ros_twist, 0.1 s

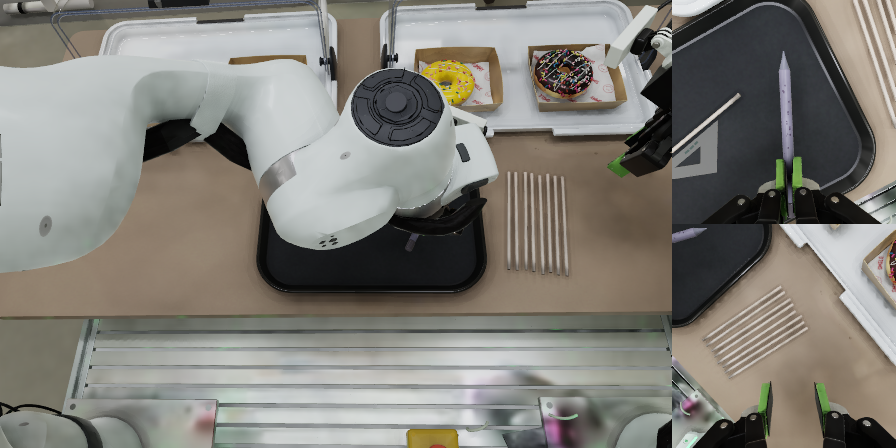R 354 -337 151, 13 16 -98, 77 -64 0, 44. L 299 -72 75, 18 -15 -97, -44 -90 6, 9. Camera -6 2 712, 43 6 -90, 1 -100 -7

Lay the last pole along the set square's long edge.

right_twist: {linear: {x: 0.000, y: 0.000, z: 0.000}, angular: {x: 0.00, y: 0.00, z: 0.00}}
right_gripper: {position: 0.044}
left_twist: {linear: {x: 0.003, y: -0.039, z: -0.128}, angular: {x: 0.05, y: -0.06, z: -0.06}}
left_gripper: {position: 0.000}
